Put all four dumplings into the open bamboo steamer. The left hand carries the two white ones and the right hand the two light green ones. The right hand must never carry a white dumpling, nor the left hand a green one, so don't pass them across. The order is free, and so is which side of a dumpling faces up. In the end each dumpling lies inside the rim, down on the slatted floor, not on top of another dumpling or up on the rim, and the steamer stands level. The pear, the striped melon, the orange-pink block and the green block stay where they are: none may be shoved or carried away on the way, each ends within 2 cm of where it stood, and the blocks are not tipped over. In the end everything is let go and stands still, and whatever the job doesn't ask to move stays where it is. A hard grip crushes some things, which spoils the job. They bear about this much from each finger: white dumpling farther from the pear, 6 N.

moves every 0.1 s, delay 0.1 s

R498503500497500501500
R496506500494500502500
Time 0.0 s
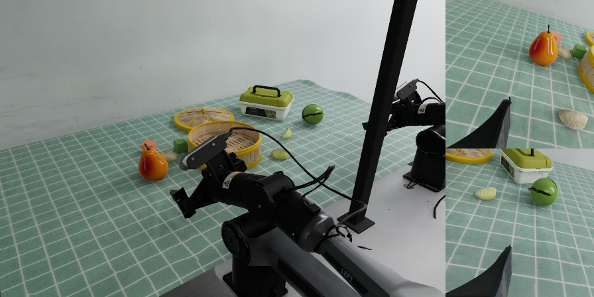C528 R612602484449539577576478561100 L485598398445537575573478564100

R492505500488500503500
R488503500483501505500
R484496502480502506500
R481491504478504506500
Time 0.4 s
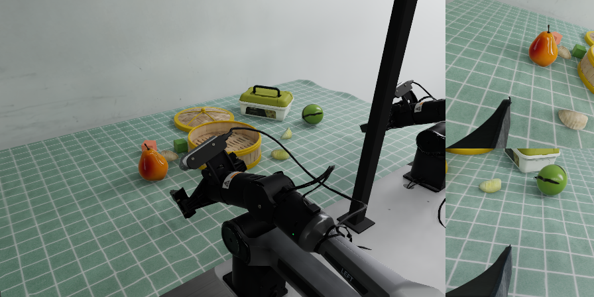C528 R609604483449552568577493563100 L485598398445537575573478564100

R477489507478506505494
R474489509478508504494
R471491511478510502491
R470493514479513499493
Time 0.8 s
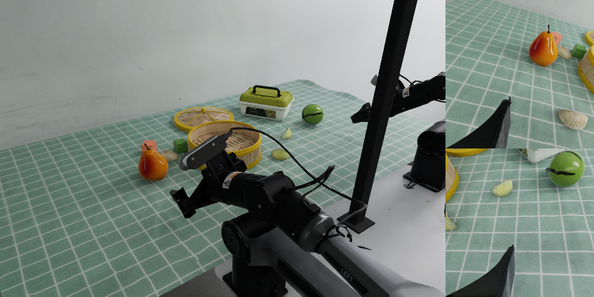C528 R601601485450565557581511558091 L485598398445537575573478564100

R467496517481515496488
R465499518482516495490
R463502518485516495485
R463505518487516494489
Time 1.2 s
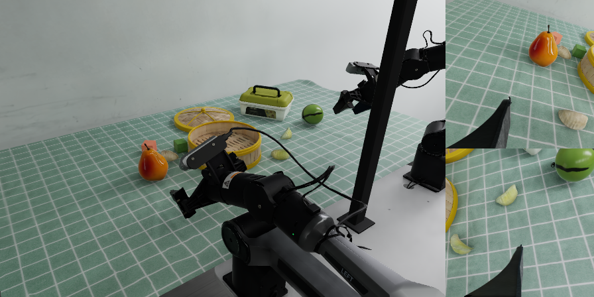C528 R589599491461578549589520540074 L485598398445537575573478564100

R474505513491512495495
R474509512492513494490
R471510513493515494491
R475509511494513495500
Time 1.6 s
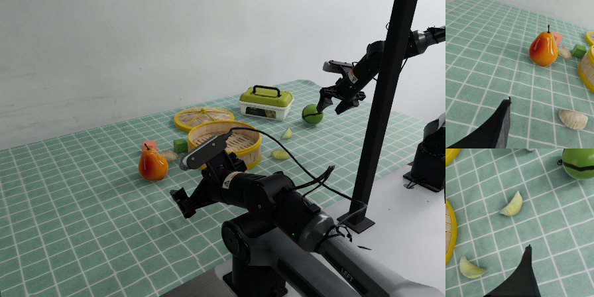C528 R578602495472585545595518524060 L485598398445537575573478564100

R474510511495514494494
R471513512496515493494
R475512510497513494500
R476513510498514494500
